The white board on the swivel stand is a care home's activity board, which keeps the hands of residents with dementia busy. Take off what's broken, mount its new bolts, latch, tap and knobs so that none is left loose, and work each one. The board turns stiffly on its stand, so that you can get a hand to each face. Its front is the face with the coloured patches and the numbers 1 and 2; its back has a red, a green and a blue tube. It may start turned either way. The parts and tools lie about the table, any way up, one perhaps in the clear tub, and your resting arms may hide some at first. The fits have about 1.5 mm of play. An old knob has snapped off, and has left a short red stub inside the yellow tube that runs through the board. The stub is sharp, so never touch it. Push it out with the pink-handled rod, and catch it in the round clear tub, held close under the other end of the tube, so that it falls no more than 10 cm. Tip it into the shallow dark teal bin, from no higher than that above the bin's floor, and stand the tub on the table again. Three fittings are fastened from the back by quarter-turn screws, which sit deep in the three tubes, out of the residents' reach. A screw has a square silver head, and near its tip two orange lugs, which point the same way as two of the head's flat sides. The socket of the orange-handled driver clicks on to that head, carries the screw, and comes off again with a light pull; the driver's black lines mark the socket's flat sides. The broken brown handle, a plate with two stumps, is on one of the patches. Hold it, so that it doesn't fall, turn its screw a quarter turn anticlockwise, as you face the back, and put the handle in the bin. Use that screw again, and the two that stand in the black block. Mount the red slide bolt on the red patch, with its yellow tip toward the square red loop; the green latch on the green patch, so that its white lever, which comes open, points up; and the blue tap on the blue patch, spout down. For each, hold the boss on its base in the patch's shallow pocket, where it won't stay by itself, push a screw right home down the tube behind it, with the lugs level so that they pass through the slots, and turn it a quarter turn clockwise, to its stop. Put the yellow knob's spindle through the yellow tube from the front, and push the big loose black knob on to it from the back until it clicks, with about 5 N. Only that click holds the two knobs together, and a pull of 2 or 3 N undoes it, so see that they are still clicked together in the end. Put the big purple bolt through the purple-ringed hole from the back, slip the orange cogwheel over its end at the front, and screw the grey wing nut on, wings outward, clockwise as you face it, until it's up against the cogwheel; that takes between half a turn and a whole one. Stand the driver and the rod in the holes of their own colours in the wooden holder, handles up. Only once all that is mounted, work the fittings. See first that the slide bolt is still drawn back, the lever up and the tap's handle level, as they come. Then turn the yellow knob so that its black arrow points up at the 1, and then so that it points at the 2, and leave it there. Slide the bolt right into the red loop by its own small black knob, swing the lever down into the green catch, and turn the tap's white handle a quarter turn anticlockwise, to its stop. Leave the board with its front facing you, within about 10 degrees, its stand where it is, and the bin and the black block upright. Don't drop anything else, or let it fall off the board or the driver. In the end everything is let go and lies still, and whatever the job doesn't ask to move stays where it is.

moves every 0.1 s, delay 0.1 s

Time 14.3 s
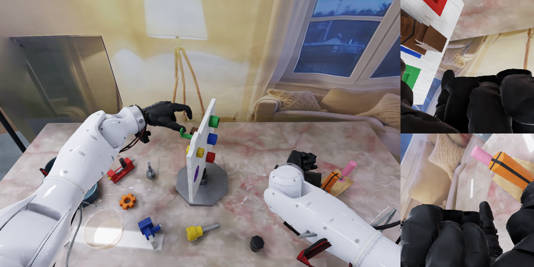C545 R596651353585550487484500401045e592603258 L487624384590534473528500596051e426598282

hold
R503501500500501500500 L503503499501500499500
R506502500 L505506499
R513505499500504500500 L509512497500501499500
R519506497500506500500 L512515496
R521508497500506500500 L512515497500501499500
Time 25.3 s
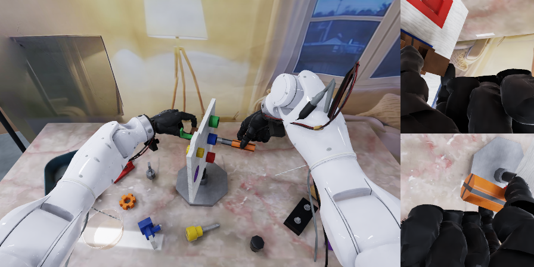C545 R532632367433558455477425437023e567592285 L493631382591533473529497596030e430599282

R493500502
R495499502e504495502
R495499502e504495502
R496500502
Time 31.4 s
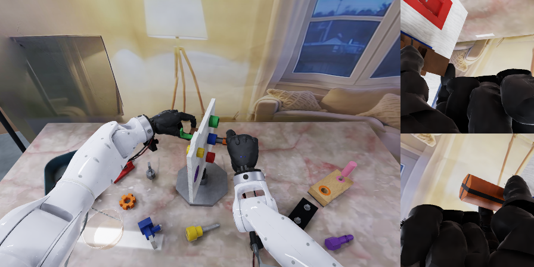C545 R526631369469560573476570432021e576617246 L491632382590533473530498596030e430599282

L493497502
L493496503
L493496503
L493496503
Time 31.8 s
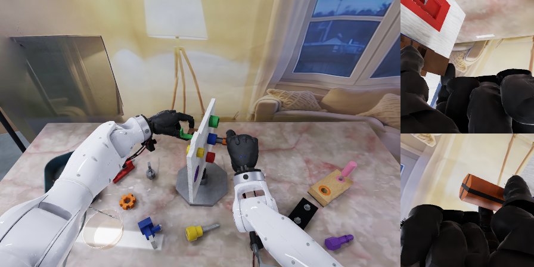C545 R526631369469560573476570432021e576617246 L489633382590533472530499595030e430598282

L495495503
L497494503
L498494503
L499493502
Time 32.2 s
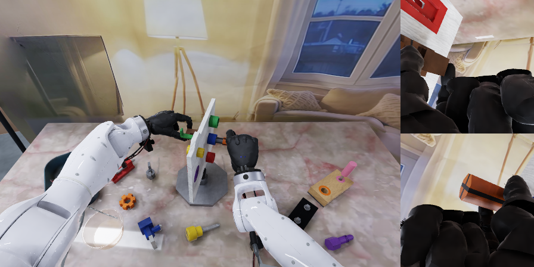C545 R526631369469560573476570432021e576617246 L488633383590533472530499595030e429598283

L499493502
L500495502
L500498501
hold
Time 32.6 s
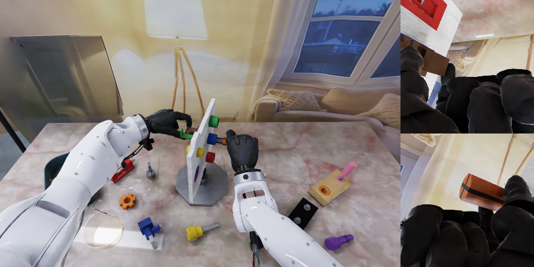C545 R526631369469560573476570432021e576617246 L488632383590533473529498596030e429597283

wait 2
L496500501
L492500502
L482501501500500504490
L473502500501499506490
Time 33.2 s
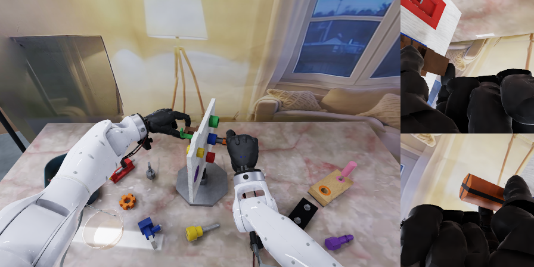C545 R526631369469560573476570432021e576617246 L484631384589535473530498595030e426597282

L467503497502499509490
L464507493502499512490
L472506493502500510490
L473506491503500511490
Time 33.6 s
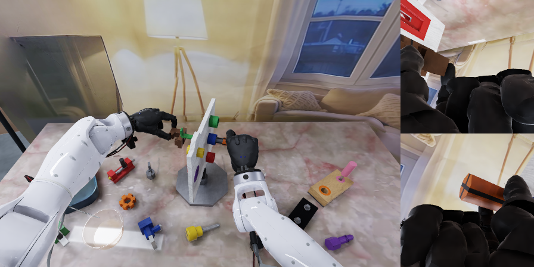C545 R526631369469561573476570432021e576617246 L471632382584548475529499596030e418598278

L470507489503500513490
L471507490503499512490
L471507490503499512490
L469508488503500514490
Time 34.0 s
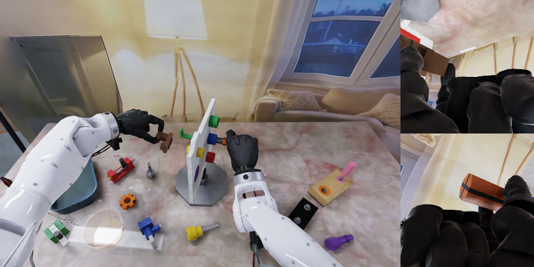C545 R526631369469561573476570432021e576617246 L459634379574563479528499596030e410598273

L471507490502499512490e477495488
L472507490502499512490
L469508488503500514490
L471507490502500512490
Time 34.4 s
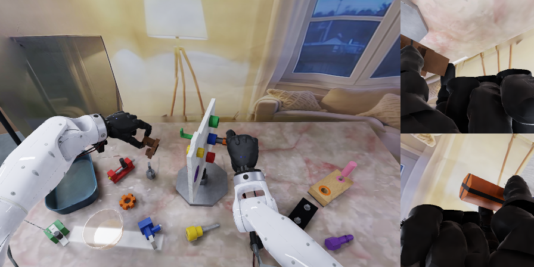C545 R526631369469561573476570432021e576617246 L448636376564575482527500596030e402597269

L471507490502500512490
L468508489503499514490
L471507490502499512490
L472507489502500512490
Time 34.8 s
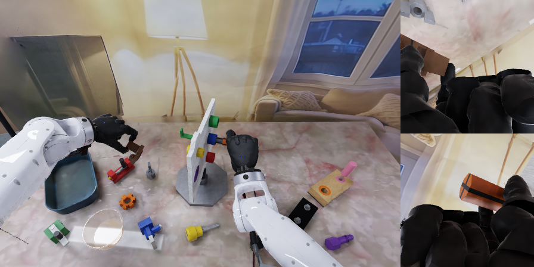C545 R526631369469561573476570432021e576617246 L436638372550585486526501597030e396595263

L469507489503500514490
L471507489503499512490
L472507489502499511490
L469508488502499513490
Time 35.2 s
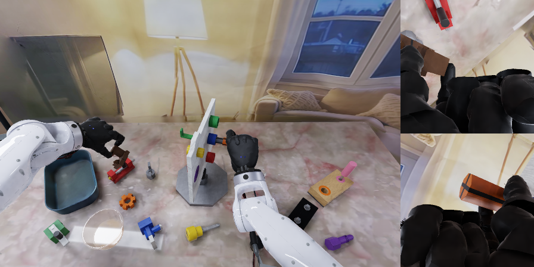C545 R526631369469561573476570432021e576617246 L422640368532594491525501597030e389592258

L472507490502499512490
L473507489502500512490
L469507489503500513490
L471507490503499512490
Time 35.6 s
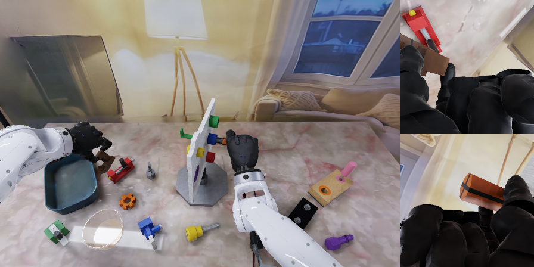C545 R526631369469561573476570432021e576617246 L412642366517598495524501597030e385589253

L472508489502499512490
L469508488502500513490
L471507489502500512490
L471508489502499512490
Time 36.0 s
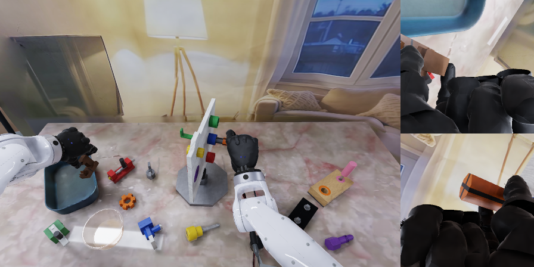C545 R526631369469561573476570432021e576617246 L398644362498600500522500597030e381585248

L469508488503499513490
L472508489502500512490
L472509488501500512490
L470510488502499513490
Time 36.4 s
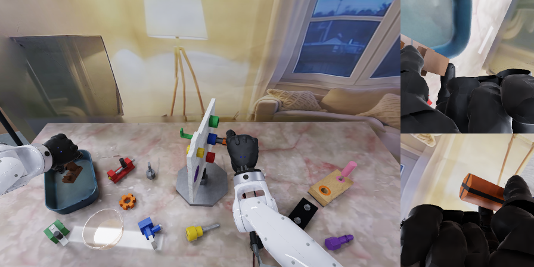C545 R526631369469561573476570432021e576617246 L388646359483598504522500598030e378582244

L474509490502499510490
L480516491501500508490
L479521492501500509490
L484529492500499506490
